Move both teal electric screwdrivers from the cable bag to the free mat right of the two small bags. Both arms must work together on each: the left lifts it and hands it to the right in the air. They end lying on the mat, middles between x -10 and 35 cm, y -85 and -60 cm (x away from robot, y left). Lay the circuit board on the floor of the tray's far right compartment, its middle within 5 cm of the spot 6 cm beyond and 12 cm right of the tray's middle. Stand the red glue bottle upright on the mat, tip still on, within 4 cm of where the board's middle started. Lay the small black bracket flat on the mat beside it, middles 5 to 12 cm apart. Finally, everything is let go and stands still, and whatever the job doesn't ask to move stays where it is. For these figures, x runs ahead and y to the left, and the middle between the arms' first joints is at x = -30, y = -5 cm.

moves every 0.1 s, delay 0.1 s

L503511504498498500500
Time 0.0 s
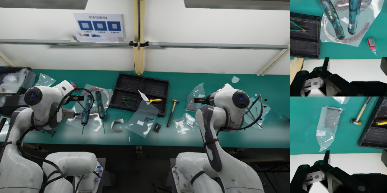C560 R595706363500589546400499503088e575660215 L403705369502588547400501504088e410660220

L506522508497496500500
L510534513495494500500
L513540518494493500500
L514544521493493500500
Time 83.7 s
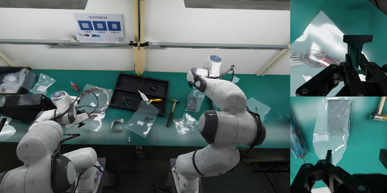C560 R606746411501600508402499521083e582636298 L397764356498600499413498451019e421636258

R500496499 L554500521501511498490
R501496500 L556501521501511498490
R501496500 L557502521501511497490
R501496500 L558503519500511497490
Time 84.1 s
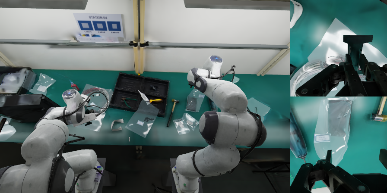C560 R606746411501600508402499521083e582636297 L410764359497600500407498464019e420636259

R501496500 L558503518500511497490
R501497500 L559504515500511497490
R500498501 L560504514500511497490
L561504511501511496490
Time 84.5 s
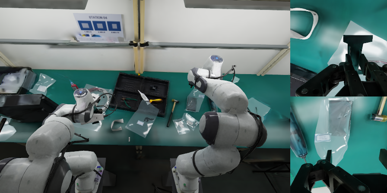C560 R606745411501600508402500520083e582635296 L424764362497600501403497478019e419635261

L562504510501511496490
L562504507502511495490
L562504505502511495490
L563504503502511495490
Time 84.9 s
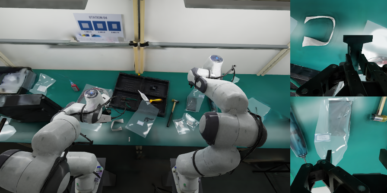C560 R606745411501600508402500520083e582635296 L436765363498600503401498489019e418635264

L563504501502511495490
L563503499501511495490
L563504498501511495490
L563504496501511495490
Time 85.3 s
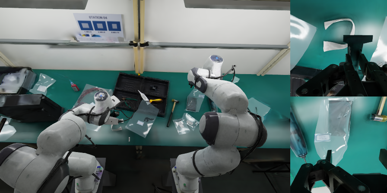C560 R606745411501600508402500520083e582635296 L452766362500600507400499505019e419634266

L563504495501511495490
L563504492501511495490
L563504491501510495490
L563504489500510495490
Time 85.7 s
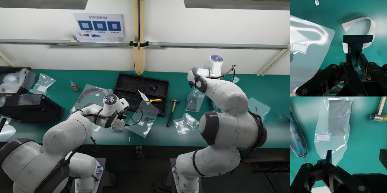C560 R606745411501600508402500520083e582635296 L465766360501599510402499519019e420634269

L564505488500509495490
L564505486500509495490
L564505485500510495490
L563505485500510495490
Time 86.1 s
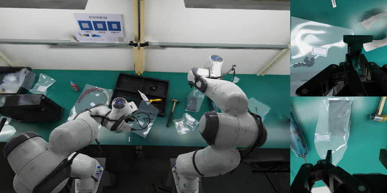C560 R606745411501600508402500520083e582635296 L478767357504599512405500530019e421634272

L563505485501510496490
L562505485501510496490
L563505485501510496490
L563505484500511496490
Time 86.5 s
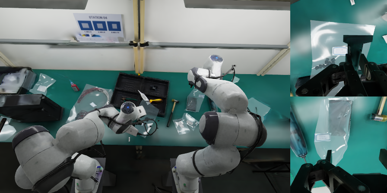C560 R606745411501600508402500520083e582635297 L493768352507599515410500544019e424634277

L564505484500511496490
L564505483499510495490
L564505482499510495490
L564505482499510495490
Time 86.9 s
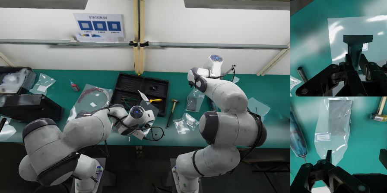C560 R606745411501600508402500520083e582636297 L507768349510598517417499556019e427634283

L564504481499510495490
L565504481499510495490
L566504480498510495490
L566506479498509495490
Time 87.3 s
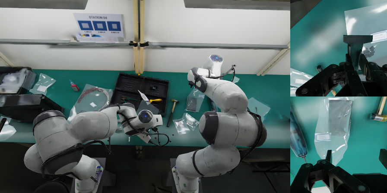C560 R606745411501600508402500520083e582636297 L520769345513597519426497567019e431636291

L565508479498509496490
L562514479498510496490
L560519480498511496490
L551529482497507497490
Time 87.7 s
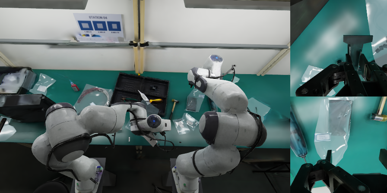C560 R606745411501600508402500520083e582636297 L535771340518596519436496576019e436639301

L544537483496503497490
L535543485496500498490
L529542487496498497490
L524535490496497497490
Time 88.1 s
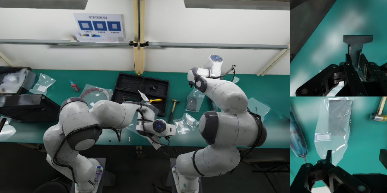C560 R606745411501600508402500520083e582636297 L541780337518597519440496580019e442644309

L521528493496497497490
L519523495497497497490
L518515496498497497490
L517514496498497497490
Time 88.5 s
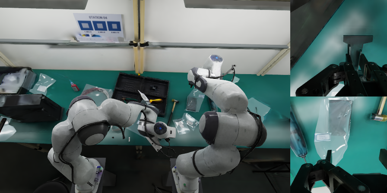C560 R606745411501600508402500520083e582636297 L542789336518597517440497580019e448649313

L517513495498497497490
L516513495498497497490
L516512495497497497490
L516512495497497497490
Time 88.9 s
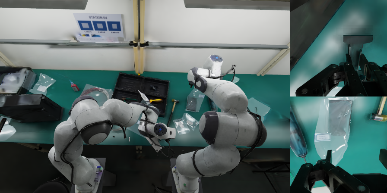C560 R606745411501600508402500520083e582636297 L542791336518597518440496580019e450650314

L516512496497497497490
L516512496497497497490
L516513495497497497490e515511503
L516510495498497497490e514510502
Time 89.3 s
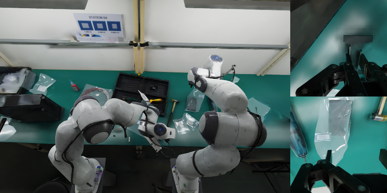C560 R606745411501600508402500520083e582636297 L542793336518597517440497580019e451651315

L516508495498497497490
L516505494498496497490
L515504495498497497490
L514504496498497497490
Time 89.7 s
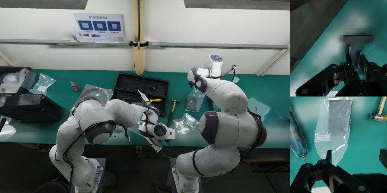C560 R606745411501600508402500520083e582636297 L543795336518597517440497580019e453652315

L514504496498497497490
L512505496498497497490
L509504497498498498490
L505503498
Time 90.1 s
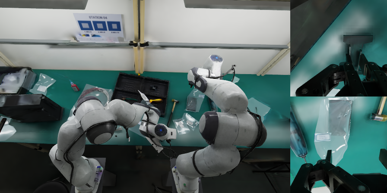C560 R606745411501600508402500520083e582636297 L546795335520597517438499578019e454653315

L502501500
hold
L499498501
L498498501
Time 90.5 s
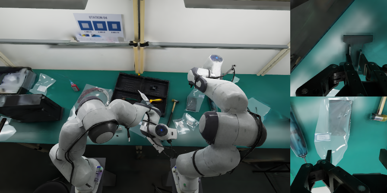C560 R606745411501600508402500520083e582636297 L547796335520597516438500578019e455654316

L498498500
L498498500
L498498500
L498498500
L498498500
L498498500
L498498500
L498498500
L498498500
L498498500
L498498500
L498498500
L498498500500500500526
L498499500500500501526
L498499499500500501526
L498500499500500501516
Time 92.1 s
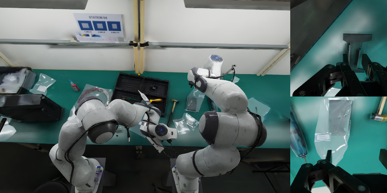C560 R606745411501600508402500520083e582636297 L547796336521596516437500578042e454654316

L499488499
L499477499
L498463500
L496454502
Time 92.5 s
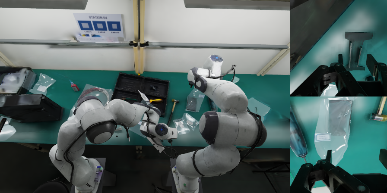C560 R606745411501600508402500520083e582636297 L548791335521597515437502577045e451651314

L492450504
L488450506
L481454509
L476457513501500502500
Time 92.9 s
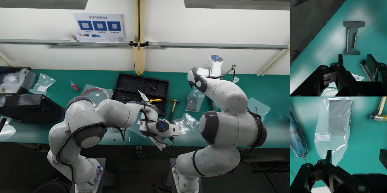C560 R606745411501600508402500520083e582636297 L546777336521597515437502577045e444644309

L469464517502495501500
L465469521502490501500
L461476522502488501500
L459481523502487501500
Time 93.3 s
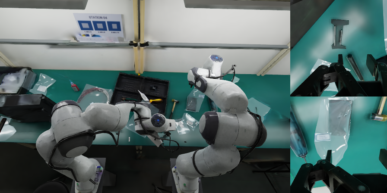C560 R606745411501600508402500520083e582636297 L537768341520597517430501571045e436639300

L458486524502488501500
L459489524502489501500
L460490525502489501500
L461490526502489500500
